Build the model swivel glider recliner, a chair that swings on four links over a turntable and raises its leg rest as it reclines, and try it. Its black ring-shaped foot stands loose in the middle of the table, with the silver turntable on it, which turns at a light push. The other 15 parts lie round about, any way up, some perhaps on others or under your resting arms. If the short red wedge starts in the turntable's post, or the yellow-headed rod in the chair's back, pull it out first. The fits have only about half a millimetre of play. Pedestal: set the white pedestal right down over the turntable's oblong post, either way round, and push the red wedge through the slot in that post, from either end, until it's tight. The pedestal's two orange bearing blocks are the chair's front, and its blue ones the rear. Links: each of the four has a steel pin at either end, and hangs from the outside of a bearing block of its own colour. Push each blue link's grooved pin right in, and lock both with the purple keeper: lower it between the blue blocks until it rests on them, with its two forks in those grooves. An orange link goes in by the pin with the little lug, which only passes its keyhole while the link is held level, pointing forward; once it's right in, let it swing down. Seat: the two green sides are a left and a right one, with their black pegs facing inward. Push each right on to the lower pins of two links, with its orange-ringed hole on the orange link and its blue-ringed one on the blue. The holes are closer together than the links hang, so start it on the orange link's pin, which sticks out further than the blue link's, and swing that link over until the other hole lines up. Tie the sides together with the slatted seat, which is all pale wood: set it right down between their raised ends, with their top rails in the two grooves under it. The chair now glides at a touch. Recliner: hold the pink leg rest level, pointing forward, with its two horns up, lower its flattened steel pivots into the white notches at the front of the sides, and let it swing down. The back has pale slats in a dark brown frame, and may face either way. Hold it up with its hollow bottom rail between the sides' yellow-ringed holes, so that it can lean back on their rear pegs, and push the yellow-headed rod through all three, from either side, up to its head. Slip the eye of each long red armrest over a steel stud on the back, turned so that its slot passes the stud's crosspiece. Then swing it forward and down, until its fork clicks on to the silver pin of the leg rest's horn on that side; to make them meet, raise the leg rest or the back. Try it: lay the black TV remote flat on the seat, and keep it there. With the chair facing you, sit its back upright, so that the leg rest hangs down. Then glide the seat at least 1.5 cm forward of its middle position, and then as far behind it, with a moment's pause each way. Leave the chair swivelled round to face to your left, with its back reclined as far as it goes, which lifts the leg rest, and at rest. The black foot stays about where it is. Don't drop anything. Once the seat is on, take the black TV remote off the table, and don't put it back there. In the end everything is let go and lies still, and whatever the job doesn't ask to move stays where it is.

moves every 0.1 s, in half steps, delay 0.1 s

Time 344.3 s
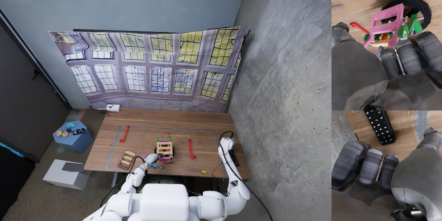C549 R641803399505597475413492451073e610741296 L494781356550587504491500600075e395748250

R552496468501534494500
R537498476500524496500
R533500474500524496500
R540500467501532494500
R531500474500524496500e502490514
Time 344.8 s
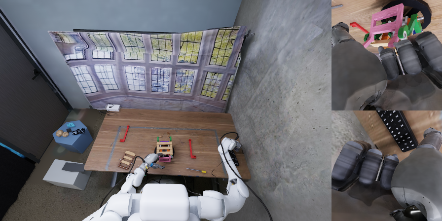C549 R653802391504597474403497475073e609740299 L494781356550587504491500600075e395748250

R520514480500518498500e499496512
R525520479501516494500
R523526479500518496500
R514524482500514498500
R509514489500508498500
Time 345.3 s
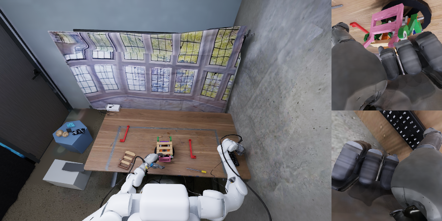C549 R658806387503597474401499487073e608741301 L494781356550587504491500600075e395748250

R505514495
R498516498
R496520498
R497520496
R498520496
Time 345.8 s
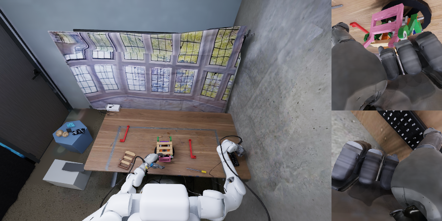C549 R659809386503597475401501490073e606742301 L494781356550587504491500600075e395748250

R498520496
R496514498
R496508498e488512501
R498504498e490510501
R496506498
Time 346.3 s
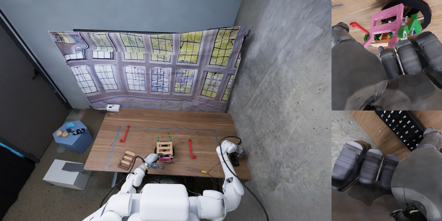C549 R659811386504597475401501489073e605744301 L494781356550587504491500600075e395748250

R498504498
R496504498
hold
hold
hold
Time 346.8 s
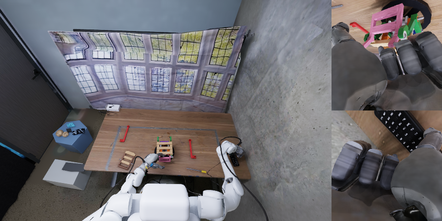C549 R659812385503597474401500490073e604745301 L494781356550587504491500600075e395748250

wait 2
R498512498
R498520496
R499524492
R499522492498500502500
R498516496
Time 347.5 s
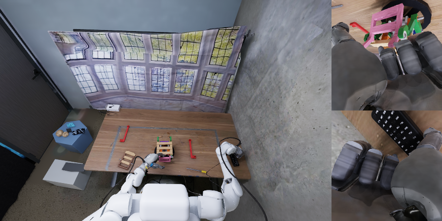C549 R658815385503597474401500490073e603746301 L494781356550587504491500600075e395748250

R500514496
R500512496
R501516494
R500516496e484514500
R500510496e486512500
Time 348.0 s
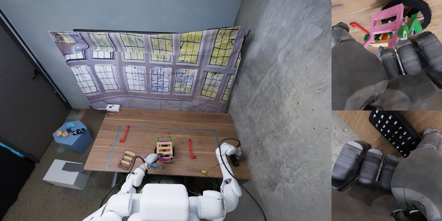C549 R658818384503596474401500489073e602747300 L494781356550587504491500600075e395748250

R498506496
R502502498500502500460
R502500500500500500460
R500500500500500500460
R500498500500500500460
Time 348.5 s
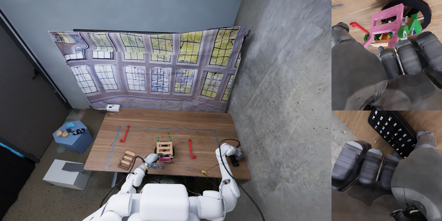C549 R658819383502596474401500490050e600749300 L494781356550587504491500600075e395748250

R500500500500500500460
R502500500500500500460
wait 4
R500484500
R500470500
R502444502
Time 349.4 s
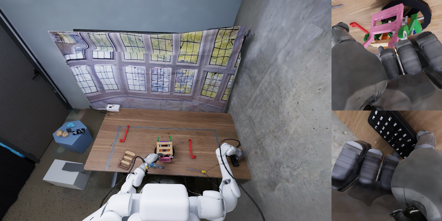C549 R658818383501596473401499490050e601748300 L494781356550587504491500600075e395748250

R502428502
R502450504
R502480504
R496500502
hold
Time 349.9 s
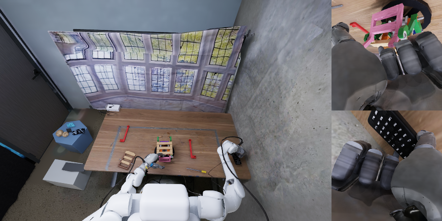C549 R659808383502596474401499490050e606744299 L494781356550587504491500600075e394747250

hold
R498470530500484498490 L484470498
R497438558500468496490 L468442496
R501416575501460492490 L445426508495500491500
R503412577503460492490 L429430518488500482500
R500426568503464494490 L420452533486498480500
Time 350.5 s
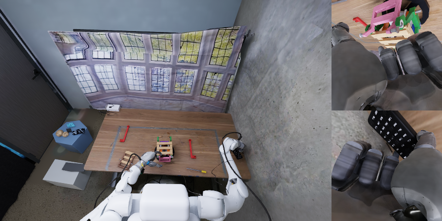C549 R657796396512596474406502465050e610739299 L486769357556583499494506600075e392745248

R501432559503468494490e526460503 L421474539484498478500
R498444548502474496490e522464505 L431488536484498480500
R494444548501474494490 L433486540486498478500
R482448550501470494490 L433482538485498476500
R484452546503474494490 L437484537486498480500
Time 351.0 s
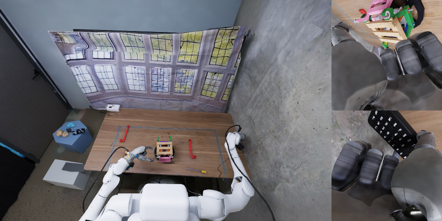C549 R655783408521596479418505442050e614732300 L470764364571570486498522598075e393746248

R479454544502474496490 L439482537486500480500
R470452547502472496490 L437482537485500476500
R473454543502474496490 L439484537486498478500
R469456543504474497490 L441484535486500478500
R461458544505472495490 L439482535485500476500
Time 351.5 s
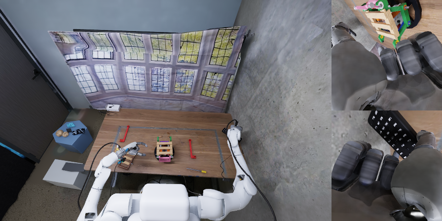C549 R649774417527595485432508427050e616728301 L458761370581554478503534594075e393748255

R459460539503474494490 L441484535486500480500
R455464539502476496490 L442484533486500480500
R447466538502474496490 L442484533484500478500
R445468538504474497490 L441486535484500478500
R441468535504472497490 L444484534484502478500
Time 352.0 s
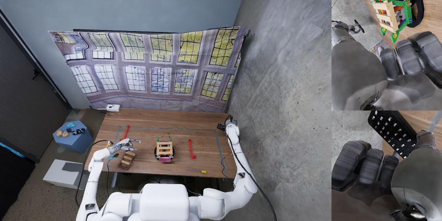C549 R638766427533594494451512414050e616726303 L444757377589534471512545589075e392749266

R440470533502472496490 L442484533484502478500
R442470531502474496490 L444484534484500480500
R438470529504474497490 L444484534484500478500e478476550
R432472526504470498490 L444484534484502478500e477470554
R433474522502472498490 L444490532484502480500
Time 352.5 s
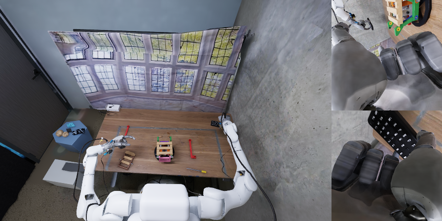C549 R623760434536593504473515405050e616724306 L431754384593511466524553581075e389747277

R437474519502474496490 L467492522491500489500
R431474518502472496490 L489494511
R430476516502472498490 Le484480498
R430476512502474498490 Le482478496
R428476510504472497490 L498510496
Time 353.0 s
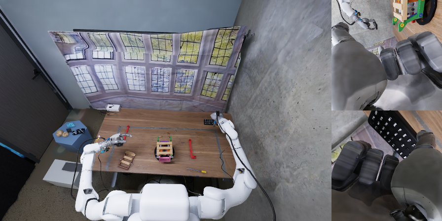C549 R607755437536592514496516401050e615722309 L425751388594503465528555579075e387743283

R429478508504472497490 L500510498
R427480503502472498490
R426480499502472498490
R428480499502474498490 Le484480498
R428482495502472498490 Le484478498
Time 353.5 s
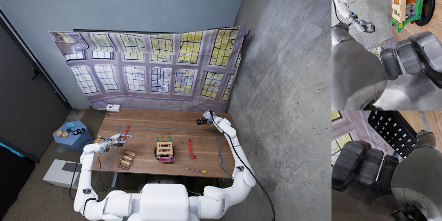C549 R590751438534591524520518404050e615721311 L425752388594502465528555579075e385742283

R424482493502470498490 L498504498
R430484492500472498490
R431484486500474498490
R429486484500472498490
R432488482502472498490 Le488484499
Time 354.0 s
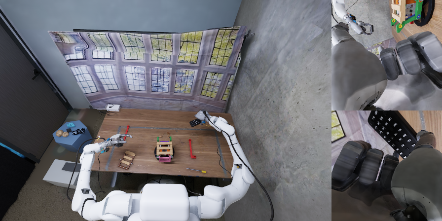C549 R573748435529590531542517411050e613719315 L425752387594503465528556578075e384740283

R432490478500472498490 Le488482499
R433492472500472496490
R435490474500474498490
R435492470498474498490
R436494466498472498490
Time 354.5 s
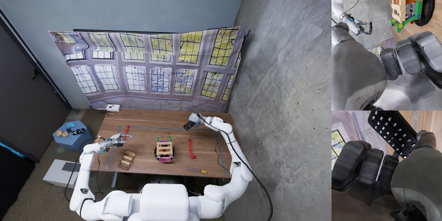C549 R556746428523590537564515425050e612718318 L425752387594503465527556578075e382738282

R438496466498472498490
R440500465498472498490 Le492486501
R438502462498472498490 Le490484501
R438504460498474498490
R438508458496474498490
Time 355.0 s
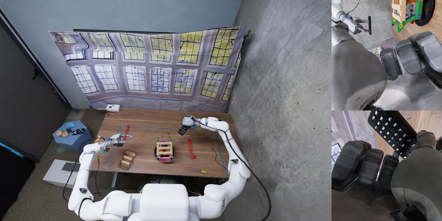C549 R541747418516590540580512441050e609718322 L425752387594503465528556578075e381736282

R437510456496472498490
R439512456496472498490
R463506475498484500490
R463510475496484498490
R454516464496480498490
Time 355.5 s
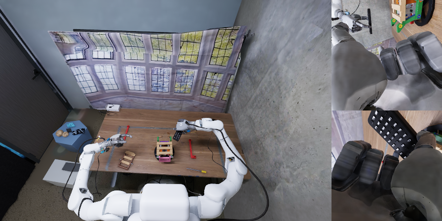C549 R530750410510591540589509456050e606718325 L425752387594503465528556578075e381736282

R439520452494474497490e485492520 Le492488501
R459514469496482498490e492488513 Le492486501
R461516469496482498490
R454522462494480497490
R445528453492476497490
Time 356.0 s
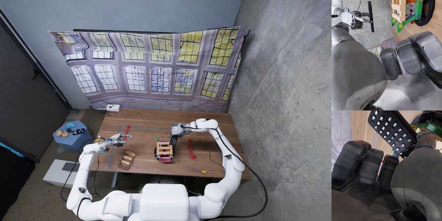C549 R519754401506593537596505472050e603717329 L425752387594503465527556578075e380734282

R463518469496484498490
R465520472496484498490
R458526465494480497490e484488518
R447532453492476497490e477488523
R467522470497484496490
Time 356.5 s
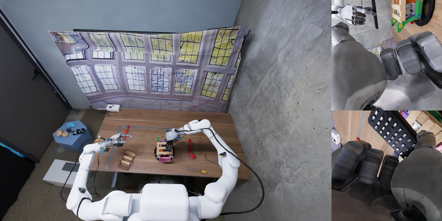C549 R508761391501594533599502490050e597718334 L425752387594503465528556578075e380734282

R469528472497486496490
R465534472496484498490 Le494488501
R462536467494484497490 Le494488501
R469532472494488499490e486492512
R482520484498492500490e499482508
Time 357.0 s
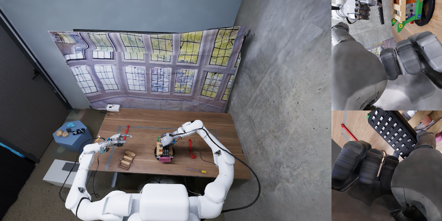C549 R499769384499596530600500502050e592719337 L425752387594503465527556578075e379733283

R495520495
R500522500
R498524498
R494518497e504490502
R494514497e505482505
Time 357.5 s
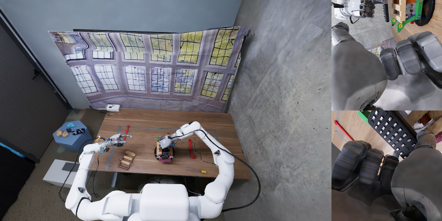C549 R499774383500595530600499503050e592718337 L425752387594503465528556578075e379733283

R502514500
R502514500
R498514500498498500490
R498510500e502486504 Le494488501
R498504498e503484504 Le494488501
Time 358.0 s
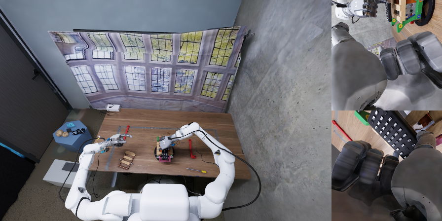C549 R498778383499596529600500504050e592716338 L425752388594502465528555579075e379732283

hold
hold
hold
hold
hold
hold
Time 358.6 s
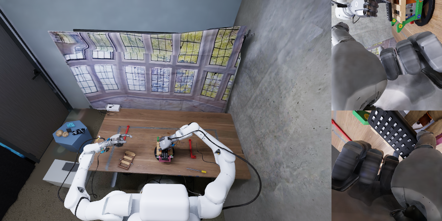C549 R499777383499596529600499504050e593715338 L425752387594503465528556578075e379731283

hold
R500510502
R502518502502502500490
R500520500
R498516498e506494497
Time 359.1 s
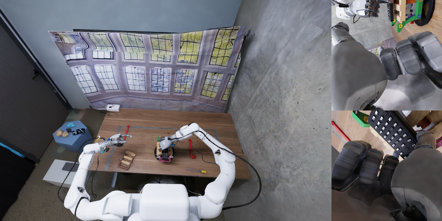C549 R499780384500595530600499504050e593716338 L425752387594503465528556578075e379731283

R500512500e508488501
R504514500
R502514500
R500512500
R500508498500502500529
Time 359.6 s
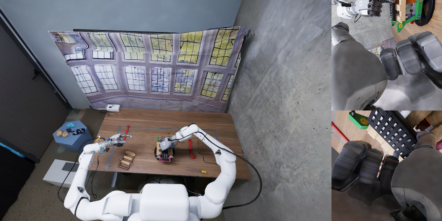C549 R499782384500595530600499503050e594715337 L425752387594503465528556578075e379731283

R498504498500502500529e504494500
R498502496498500502523e504492500
hold
R504504500
hold
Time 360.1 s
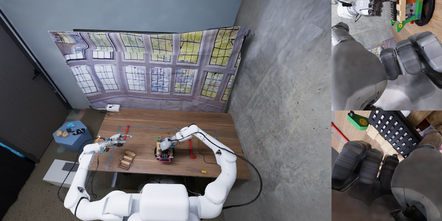C549 R499783384499595530600500503072e594714337 L425752387594503465528556578075e379731283

hold
hold
hold
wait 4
L491518495509504511500
L483538492517508522500
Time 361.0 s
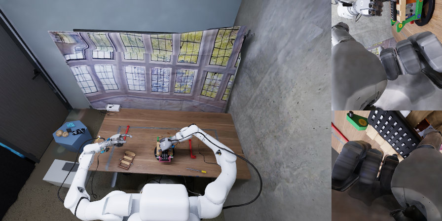C549 R499783384499596529600500503072e594714337 L424754387593506464527555579075e379731283

L477548491523510527500
L477546493525510527500
L477548493527510527500
L477548493527512527500
L477548491525512527500e502496520
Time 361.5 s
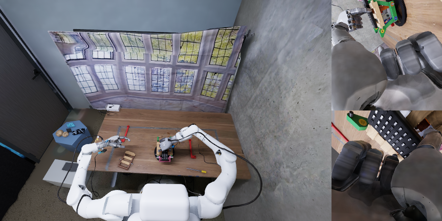C549 R499783384499596529600500503072e594714337 L419766384585534461522544587075e380732286

L477546493525510527500e500492518
L475550491524510531500
L475550491524510531500
L475548491527512529500
L475548491527512527500
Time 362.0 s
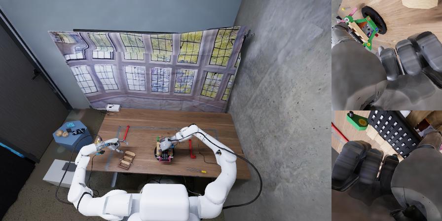C549 R499783384499596529600500503072e594714337 L413778381569563464522530593075e380732289

L479550493525510527500
L479550493525510527500
L477550489525512527500
L477548491525510529500
L477546493527510529500
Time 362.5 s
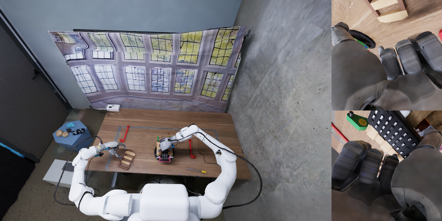C549 R499783384499596529600500503072e594714337 L406793379544587477526513596075e381733290

L477548487525512527500
L485552488518508520500
L493550493512504514500
L499544494509504509500
L500534496507504505500e502502500
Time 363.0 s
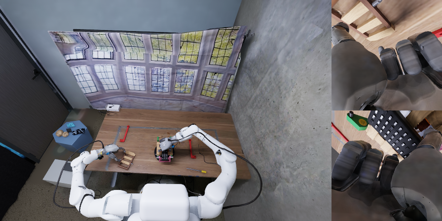C549 R499783384499596529600500503072e594714337 L402804376527596487531504595075e382735288

L500526500505502505500e498496500
L496516498
L500512500
L502514500
L504516500
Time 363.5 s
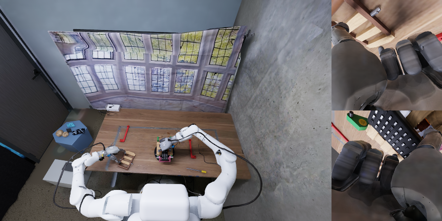C549 R499783384499596529600500503072e594714337 L401809376524597490532502595075e382736288

L504514502
L504514502e497492508
L506514503e495490507
L498512498
L498504500
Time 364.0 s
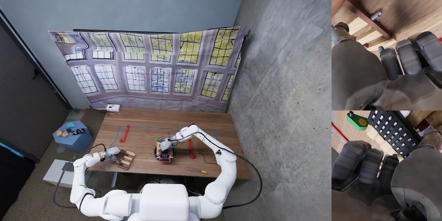C549 R499783384499596529600500503072e594714337 L403813376524596490532502595075e382736289

hold
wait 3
L502512502
L506520503
L508524501502498498500
L510518501
